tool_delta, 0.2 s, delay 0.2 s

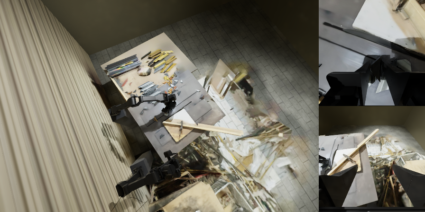R 142 1014 -162, 71 64 29, 39 -2 -92, 86. L 125 1262 292, 42 87 -25, -55 3 -84, 24. Camera 1340, 0 97 24, 100 0 0

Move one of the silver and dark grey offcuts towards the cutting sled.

R500500500 L503501498499502501495
